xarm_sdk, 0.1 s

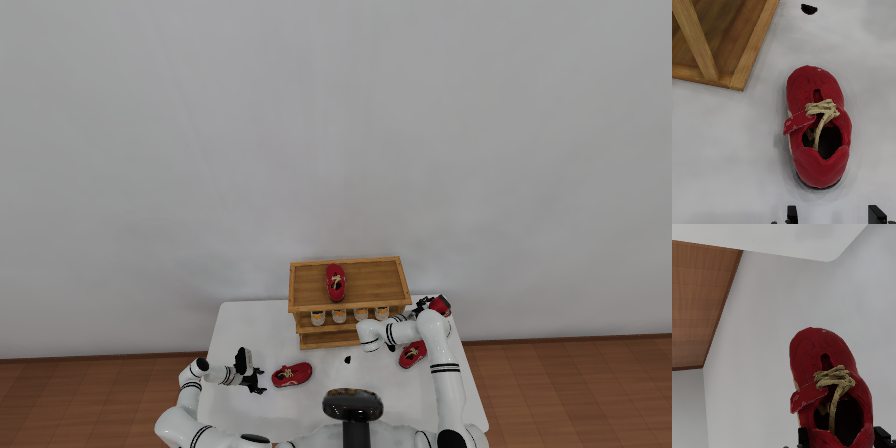R 422 -348 383, 42 -85 -32, 91 40 14, 57. L 309 331 67, 13 -48 -87, -97 -25 0, 61. Camera -85 46 1366, 70 -4 -72, -6 -100 -1
right.set_servo_cartesian([421.8, -347.7, 382.8, 156.7, 69.9, 91.9])
right.set_gripper_position(784)
left.set_servo_cartesian([308.9, 331.3, 67.1, -180.0, -29.6, -75.3])
left.set_gripper_position(842)

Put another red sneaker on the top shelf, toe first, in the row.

right.set_servo_cartesian([440.5, -335.7, 410.6, 199.4, 73.6, 142.2])
right.set_gripper_position(225)
left.set_servo_cartesian([311.8, 322.5, 58.5, -179.9, -30.0, -75.8])
left.set_gripper_position(850)
